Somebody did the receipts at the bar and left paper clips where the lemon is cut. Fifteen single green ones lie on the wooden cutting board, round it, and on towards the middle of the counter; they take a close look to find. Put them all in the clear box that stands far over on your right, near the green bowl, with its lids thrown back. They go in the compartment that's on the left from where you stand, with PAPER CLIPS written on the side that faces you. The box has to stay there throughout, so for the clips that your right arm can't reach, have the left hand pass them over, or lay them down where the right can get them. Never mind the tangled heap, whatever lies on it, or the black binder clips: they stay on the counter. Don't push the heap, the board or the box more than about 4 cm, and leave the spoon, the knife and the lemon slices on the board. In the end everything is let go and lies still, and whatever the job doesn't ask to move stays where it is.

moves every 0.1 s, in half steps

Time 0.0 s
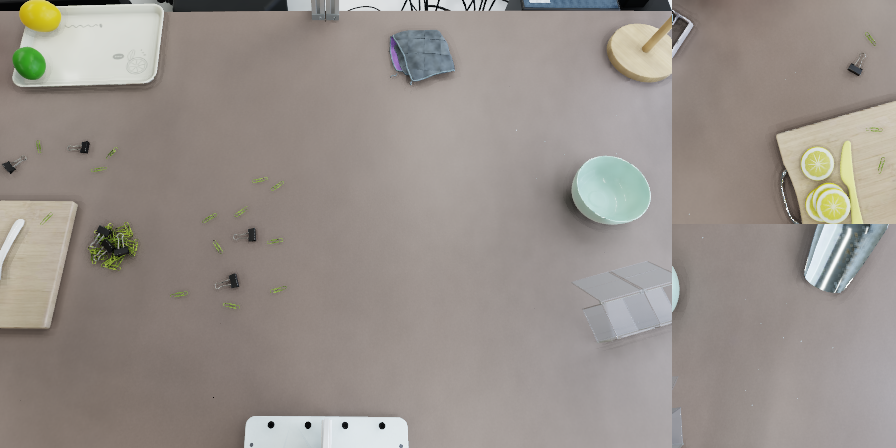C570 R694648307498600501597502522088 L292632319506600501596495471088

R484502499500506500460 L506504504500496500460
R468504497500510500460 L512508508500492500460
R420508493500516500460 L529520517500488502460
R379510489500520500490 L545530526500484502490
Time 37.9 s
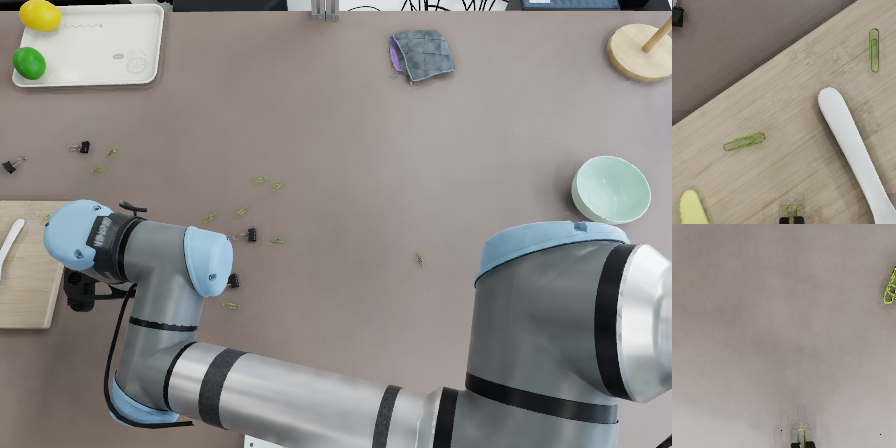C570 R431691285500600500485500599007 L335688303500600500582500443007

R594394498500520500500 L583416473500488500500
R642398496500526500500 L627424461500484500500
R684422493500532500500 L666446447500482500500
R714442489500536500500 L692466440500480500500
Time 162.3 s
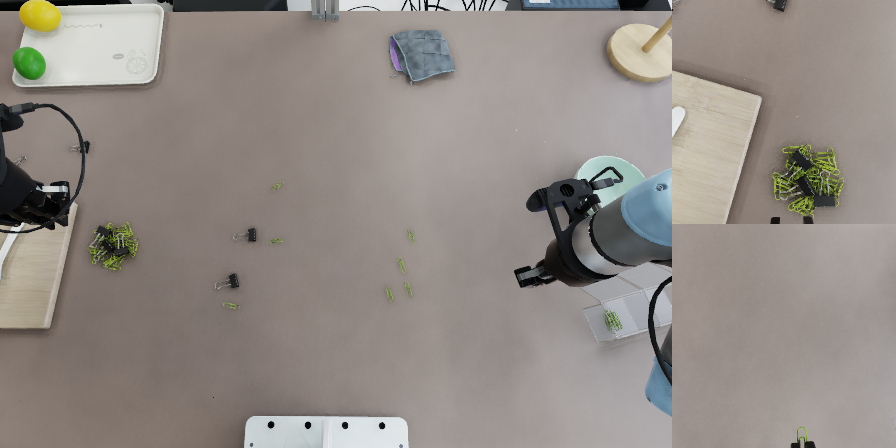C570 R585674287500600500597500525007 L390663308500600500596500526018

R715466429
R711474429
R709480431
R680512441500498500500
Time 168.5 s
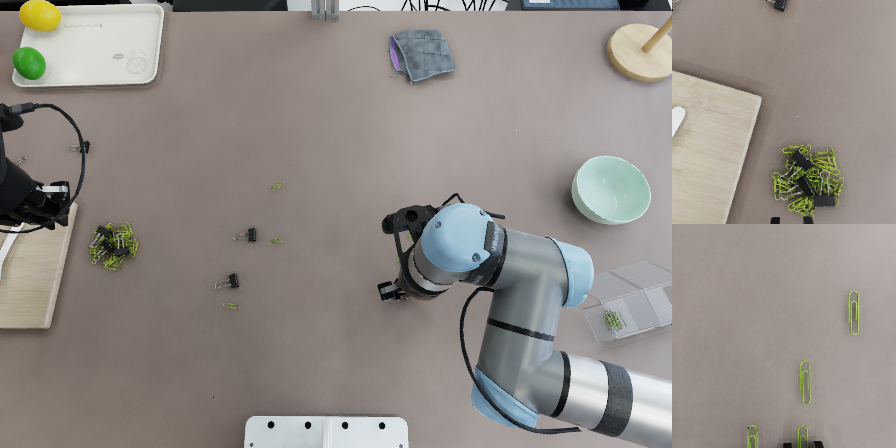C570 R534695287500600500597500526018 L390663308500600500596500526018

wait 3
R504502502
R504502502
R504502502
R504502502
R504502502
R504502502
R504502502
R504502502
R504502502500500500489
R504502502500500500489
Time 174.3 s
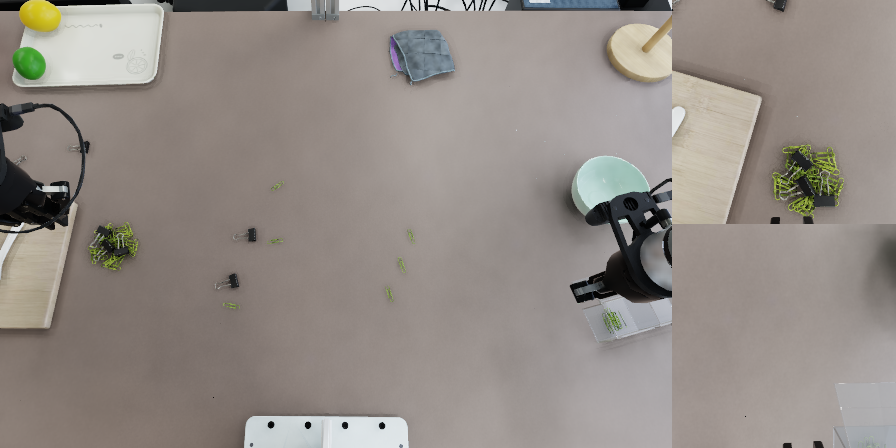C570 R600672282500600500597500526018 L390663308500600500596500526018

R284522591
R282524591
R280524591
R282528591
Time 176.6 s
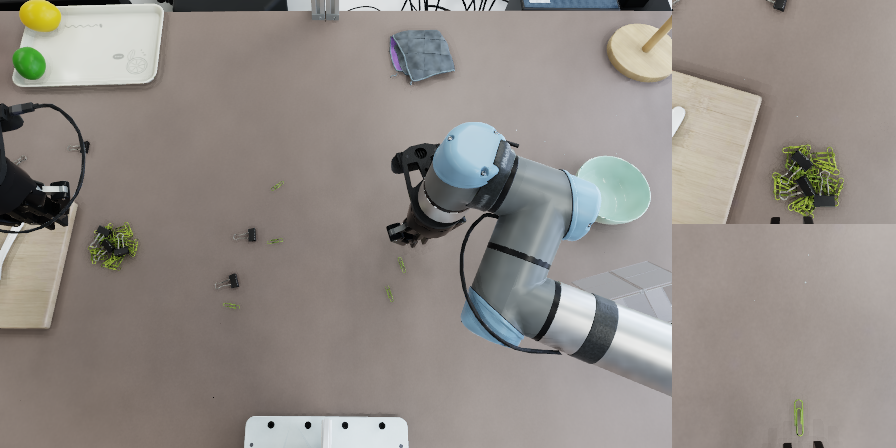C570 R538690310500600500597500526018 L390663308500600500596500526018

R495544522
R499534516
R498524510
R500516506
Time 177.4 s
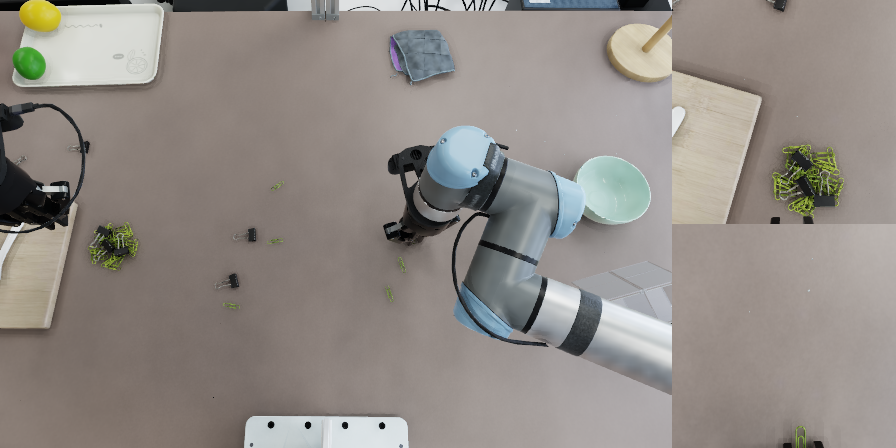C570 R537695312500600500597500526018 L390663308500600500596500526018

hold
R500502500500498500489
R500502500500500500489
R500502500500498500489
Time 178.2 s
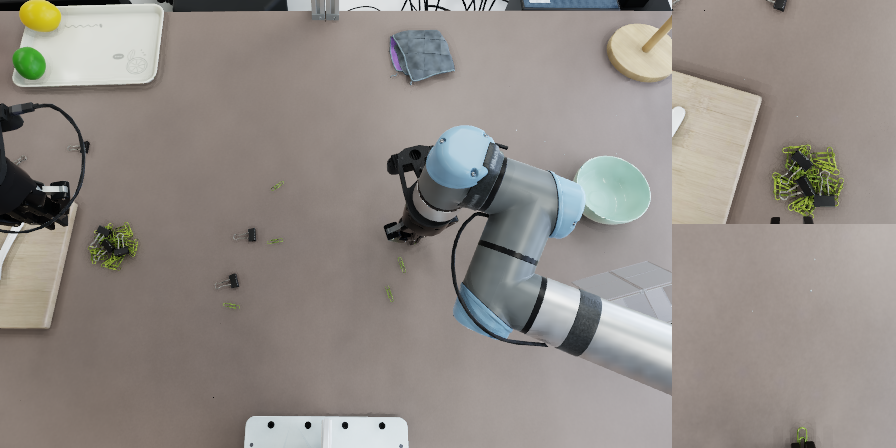C570 R537695312500600500596500527007 L390663308500600500596500526018

R535392485
R585384465
R626386445
R665408427
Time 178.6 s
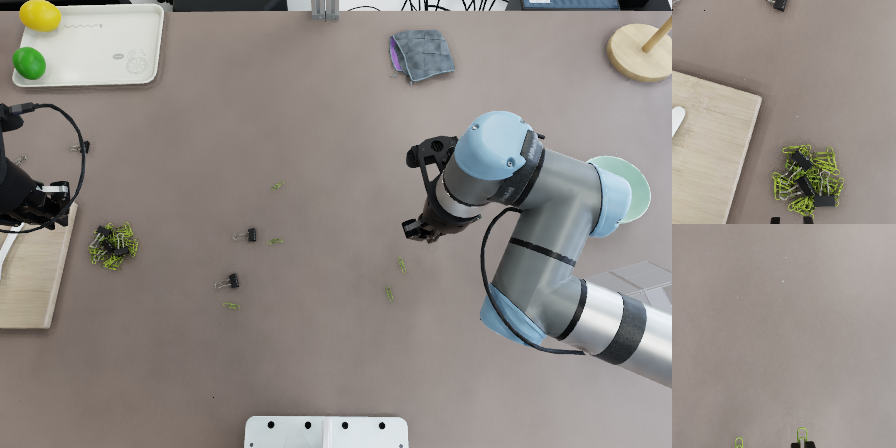C570 R545682308500600500596500527007 L390663308500600500596500526018

R691430416
R704446410
R710458405
R712462403
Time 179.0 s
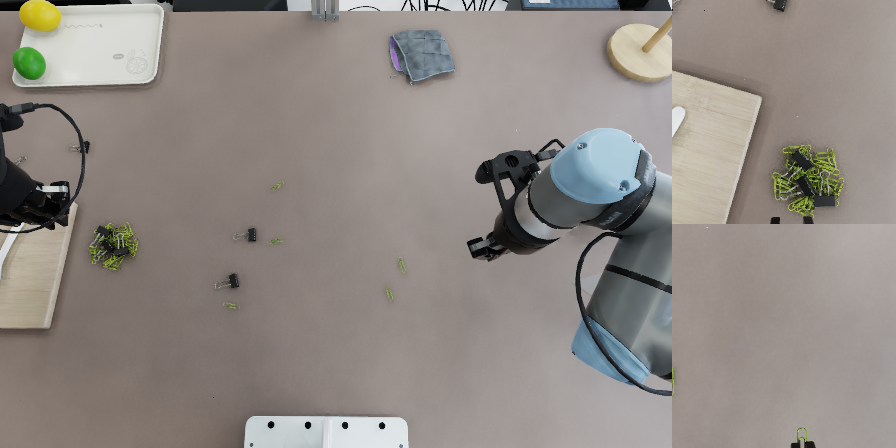C570 R566676299500600500596500527007 L390663308500600500596500526018

R714466403
R714466403
R714468403
R712472403
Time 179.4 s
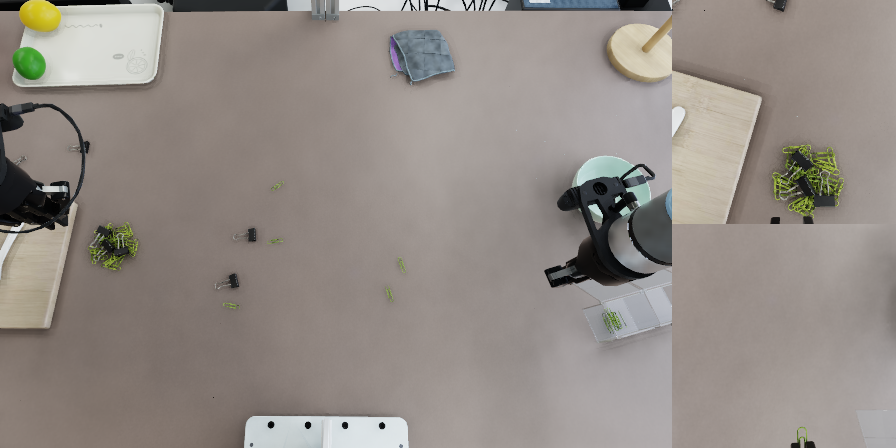C570 R595672286500600500596500527007 L390663308500600500596500526018

R710476403
R685506414
R657536426
R610572447
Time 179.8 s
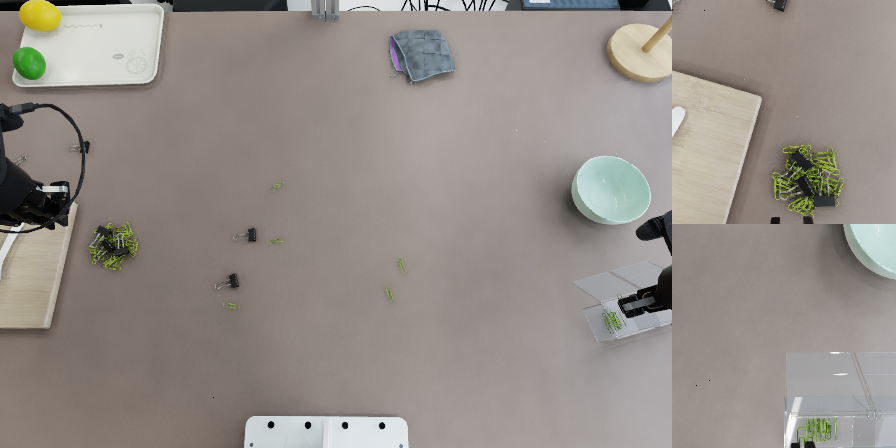C570 R616672277500600500596500527007 L390663308500600500596500526018

R573604465
R541600480
R522588489
R510560496
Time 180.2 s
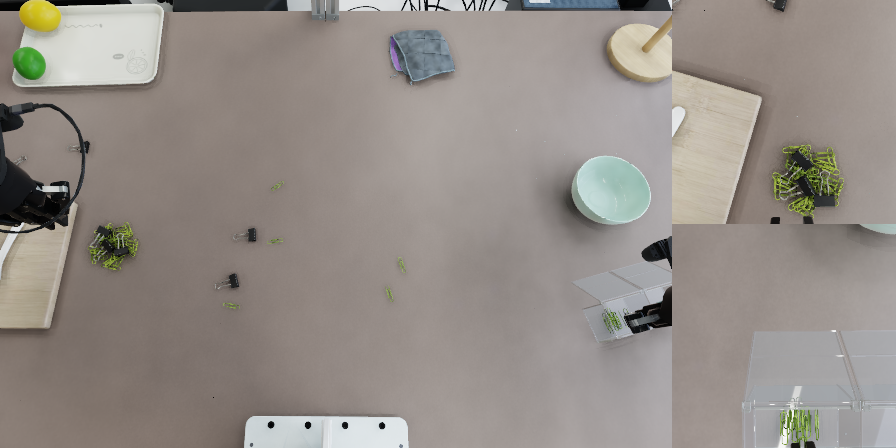C570 R625683273500600500596500527007 L390663308500600500596500526018

R502536498
R500518500
R498508500
R498504502
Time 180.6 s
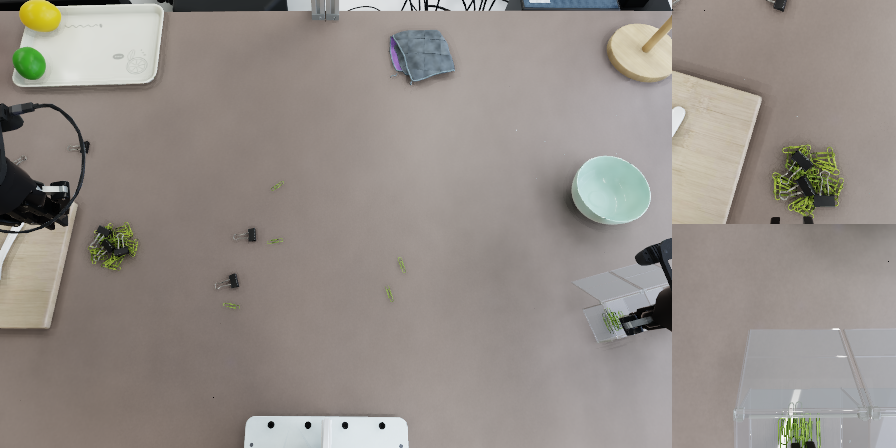C570 R625688272500600500596500527007 L390663308500600500596500526018

hold
hold
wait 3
R502498500500502500511
R502496500500502500511
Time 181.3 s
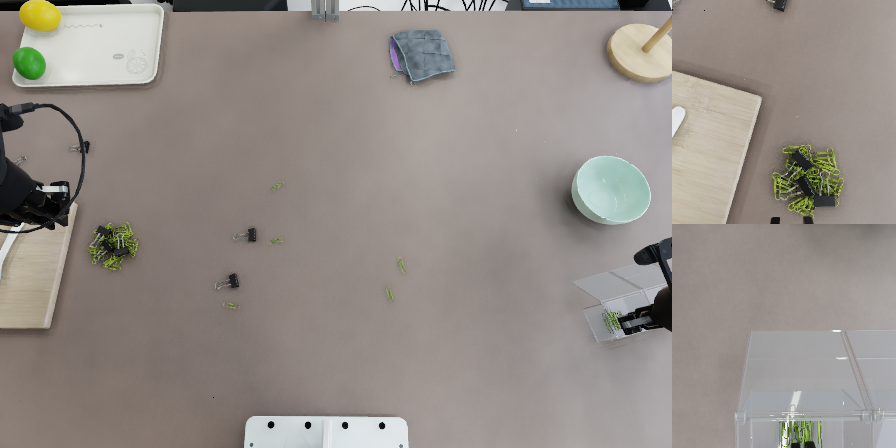C570 R625688273500600500596500527007 L390663308500600500596500526018

R502478500500502500511
R500462500500500500511
R496424500
R492392500
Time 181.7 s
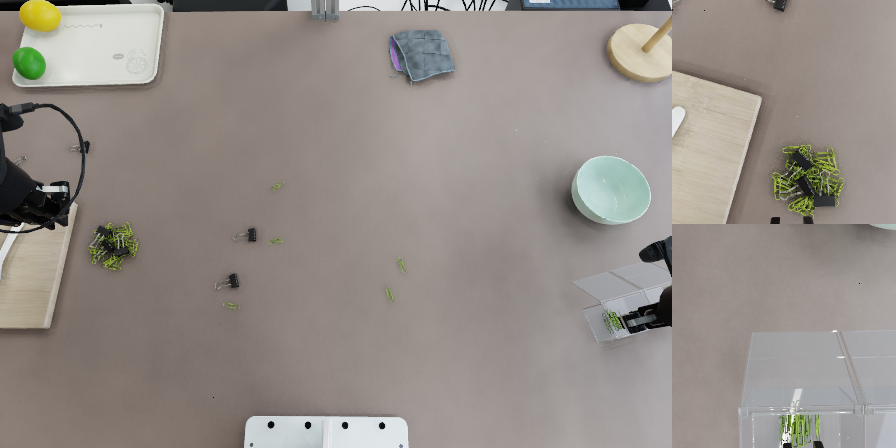C570 R625684273500600500597500526018 L390663308500600500596500526018

R450392510
R409402520
R357436532
R318468541
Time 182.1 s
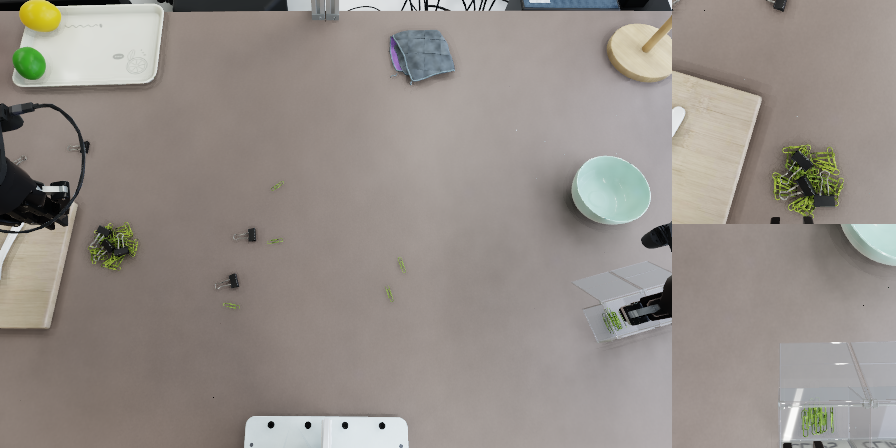C570 R615673275500600500596500526018 L390663308500600500596500526018

R290492547
R274508549
R266516550
R264522550
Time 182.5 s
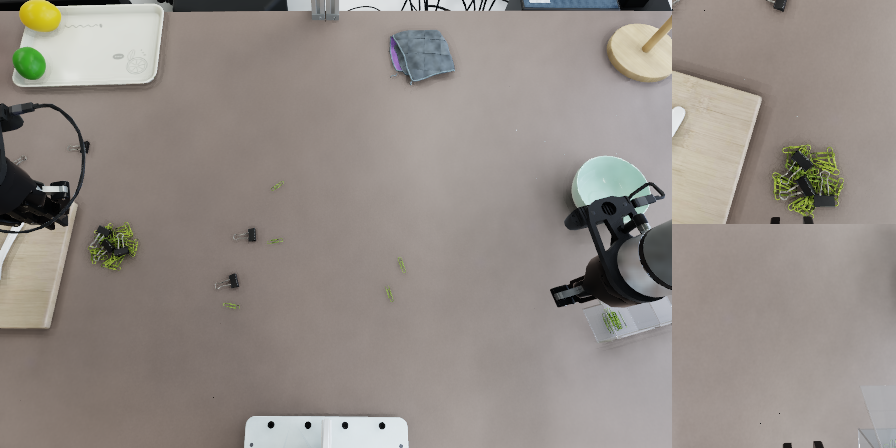C570 R589673281500600500596500526018 L390663308500600500596500526018

R264526550
R264526550
R266530550
R268532549
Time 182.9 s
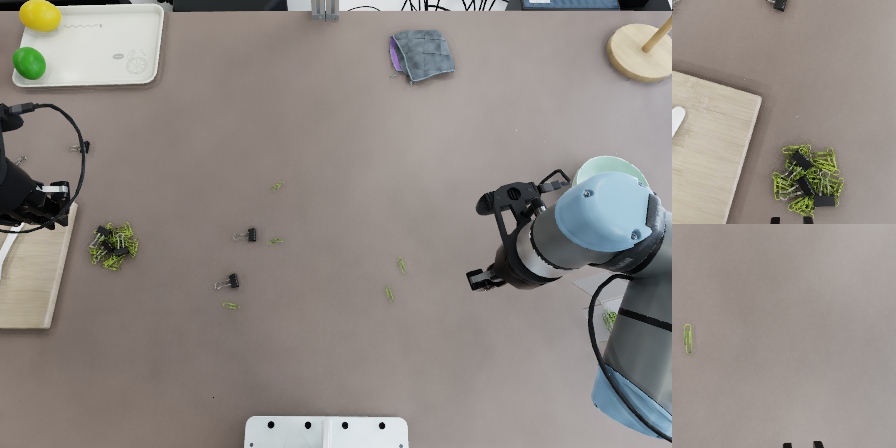C570 R561676288500600500596500526018 L390663308500600500596500526018

R292542545
R313548540
R363550528
R405550518
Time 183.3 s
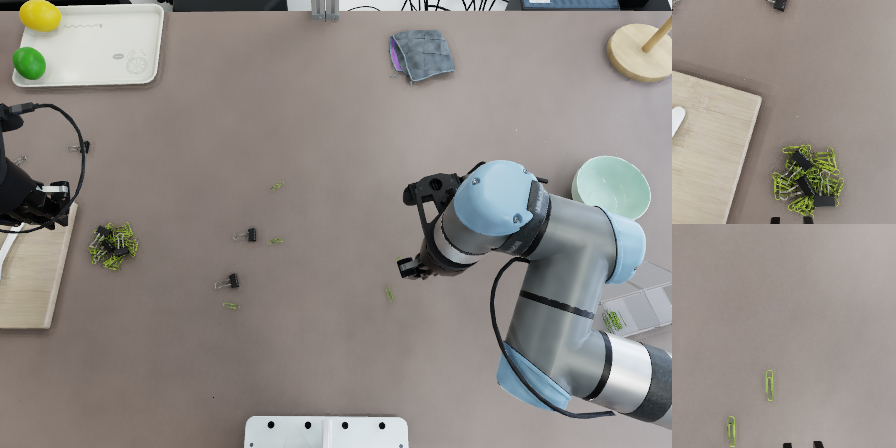C570 R539681293500600500596500526018 L390663308500600500596500526018

R444538508
R468526503
R484516501
R492508498
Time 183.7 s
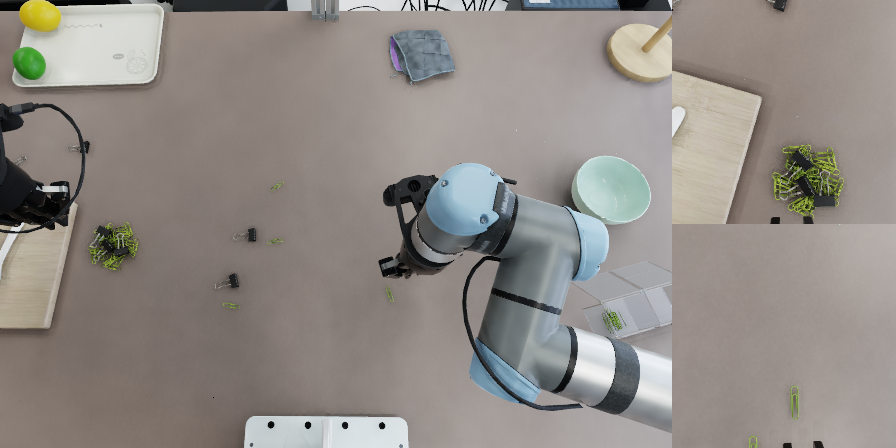C570 R534685294500600500596500526018 L390663308500600500596500526018

R496504498
R498504498
hold
hold
hold
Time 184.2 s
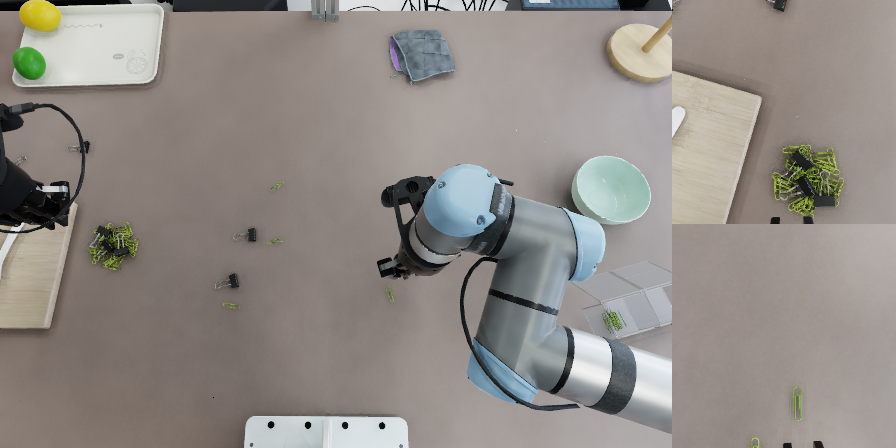C570 R533686294500600500596500527018 L390663308500600500596500526018

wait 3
R498512508
R497526516
R493540524
R493550532
R493548528
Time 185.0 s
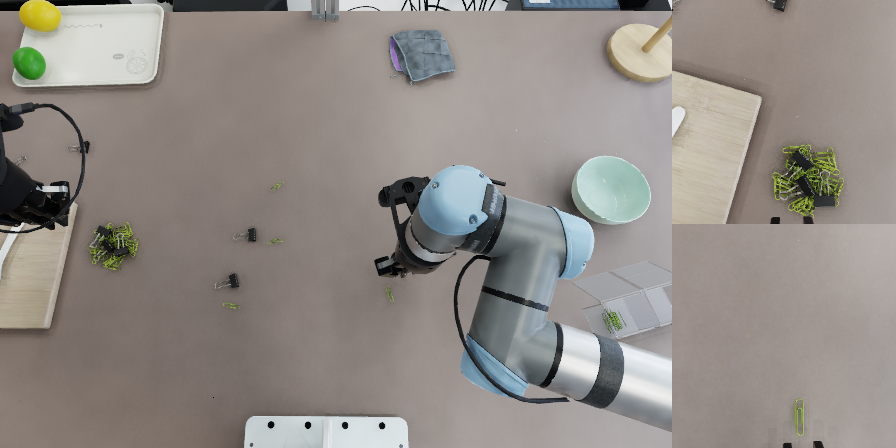C570 R532690296500600500596500527018 L390663308500600500596500526018

R495544524
R497534516
R498524510
R500516506
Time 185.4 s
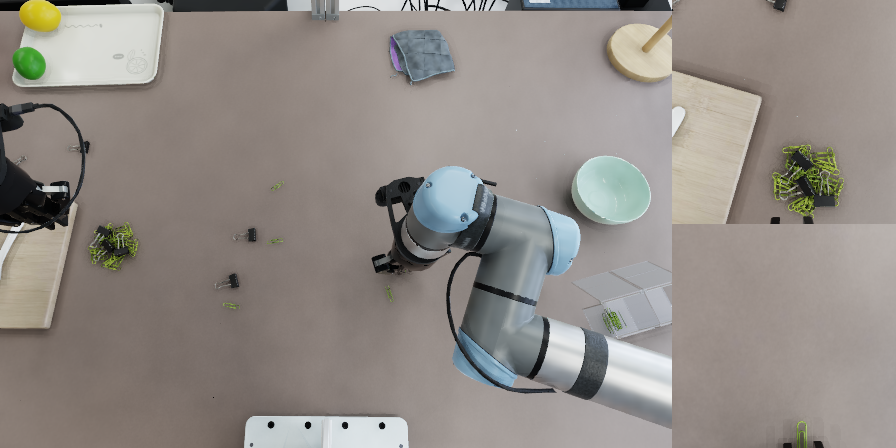C570 R532694298500600500596500527018 L390663308500600500596500526018

R500510504
R500506504
R500504502
hold
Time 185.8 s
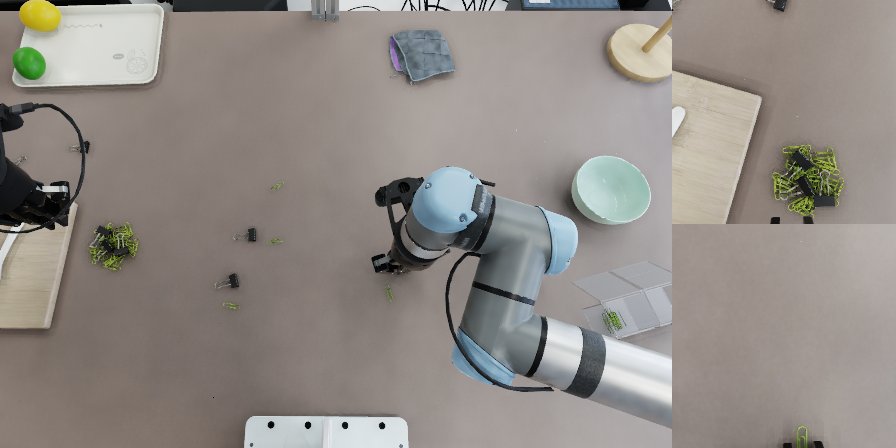C570 R532695298500600500596500527018 L390663308500600500596500526018

hold
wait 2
R502500502500502498489
R502500500500502498489
R502500500500502498489
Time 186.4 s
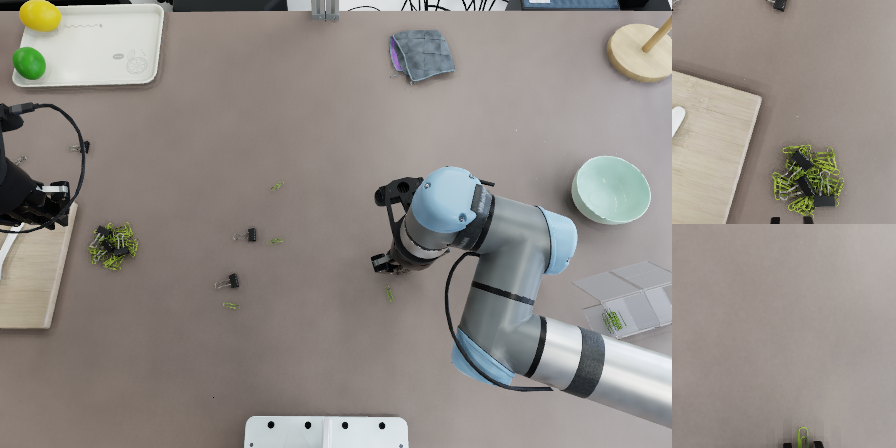C570 R532695298500600500596500526014 L390663308500600500596500526018

hold
R502482500
R502464500
R522426495
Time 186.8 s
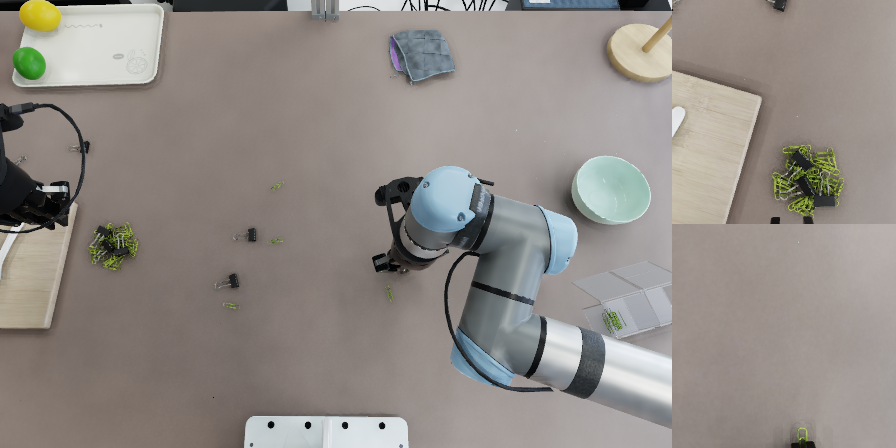C570 R532694298501600500597499526007 L390663308500600500596500526018

R540392490
R591384478
R637388466
R676410455
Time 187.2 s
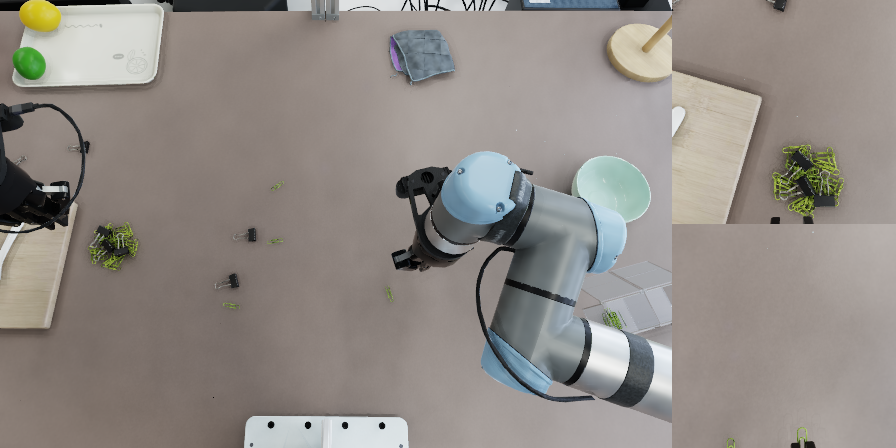C570 R539683297501600500597499526007 L390663308500600500596500526018

R702432448
R718448441
R724458439
R728464439
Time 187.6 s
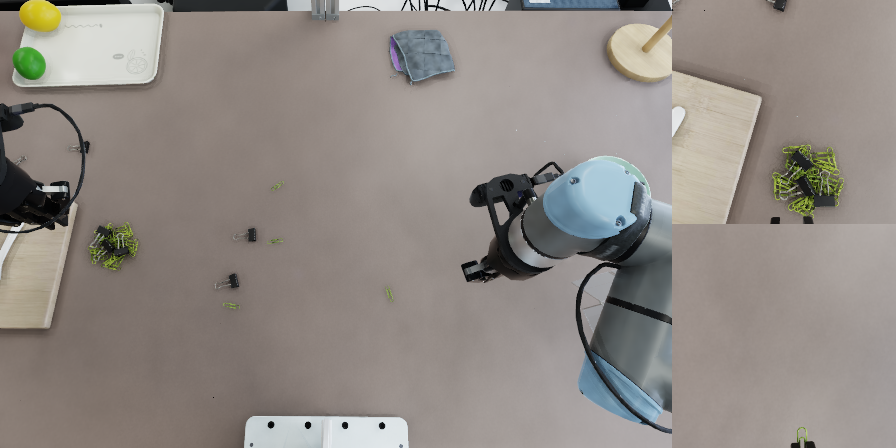C570 R567675289501600500597499526007 L390663308500600500596500526018

R728466439
R730468439
R730468437
R728472437
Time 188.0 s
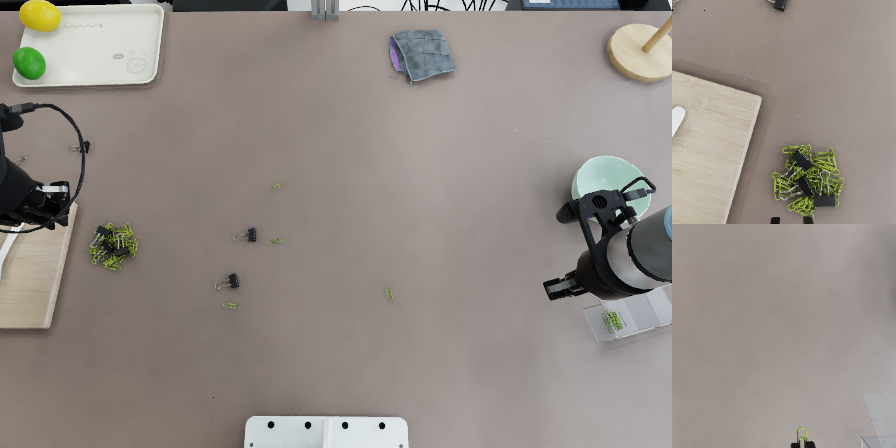C570 R595672282501600500597499526007 L390663308500600500596500526018

R728476437
R700506444
R672534451
R621574465
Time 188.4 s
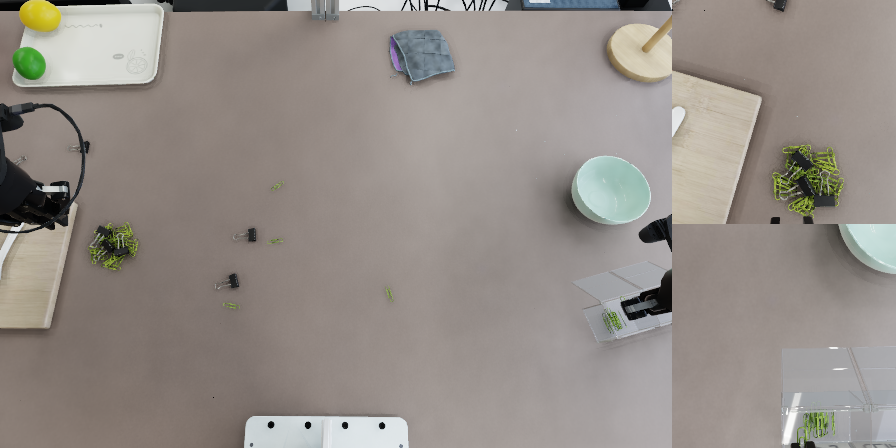C570 R619673275501600500597499526007 L390663308500600500596500526018

R579604477
R545602486
R524590493
R510562498
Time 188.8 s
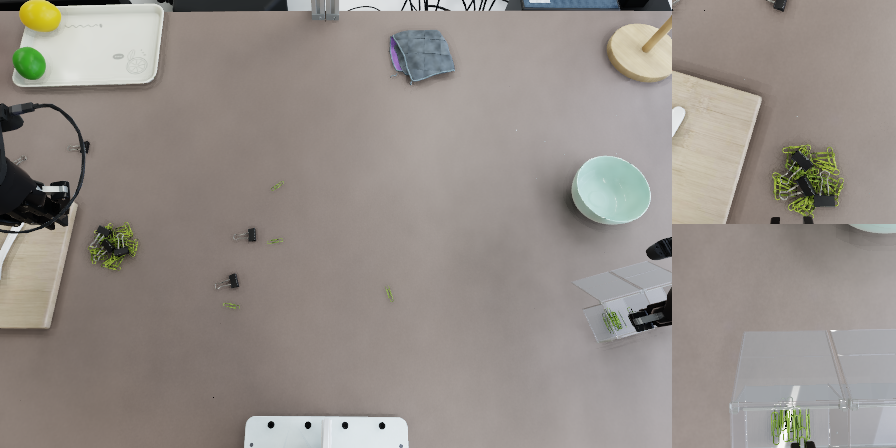C570 R627684273501600500597499526007 L390663308500600500596500526018

R502538500
R500520500
R498508500
hold
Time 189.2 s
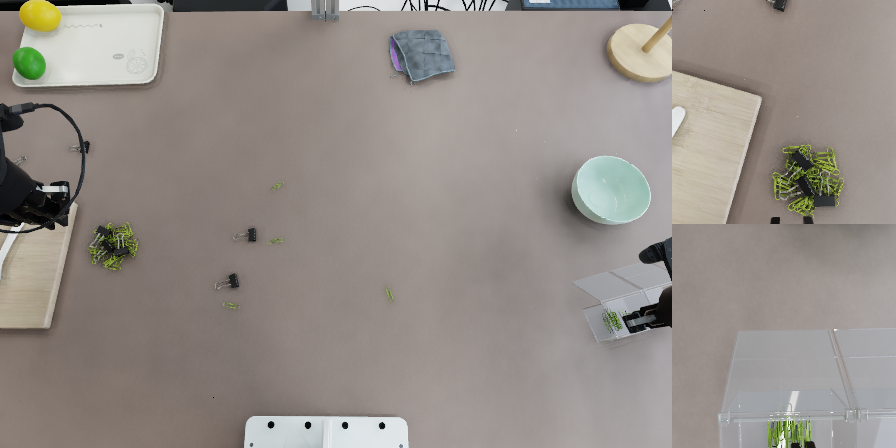C570 R627688273501600500597499526007 L390663308500600500596500526018

hold
hold
R500496500
R500496500
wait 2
